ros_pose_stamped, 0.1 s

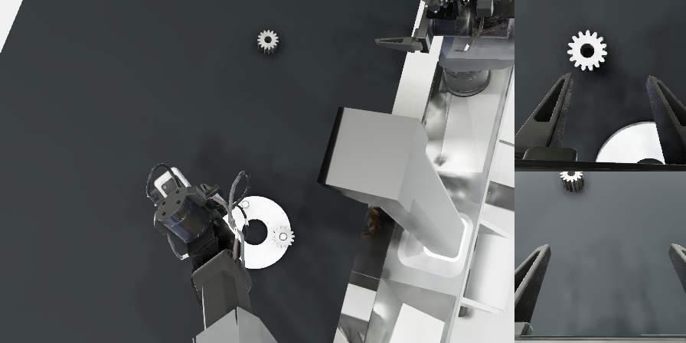R 144 -337 126, 89 -2 -46, -2 -100 1, 94. L 390 76 74, 48 -34 -81, -57 -82 0, 57. Camera 249 129 905, 5 -16 -99, -96 -29 0
right_pose: {position: {x: 0.1443, y: -0.3369, z: 0.1264}, orientation: {x: 0.856, y: -0.007, z: 0.517, w: 0.009}}
right_gripper: {position: 0.0936}
left_pose: {position: {x: 0.3902, y: 0.0757, z: 0.0738}, orientation: {x: 0.907, y: -0.286, z: 0.295, w: 0.094}}
left_gripper: {position: 0.0575}

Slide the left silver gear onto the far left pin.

left_pose: {position: {x: 0.4249, y: 0.0722, z: 0.0549}, orientation: {x: 0.918, y: -0.253, z: 0.293, w: 0.080}}
left_gripper: {position: 0.0600}
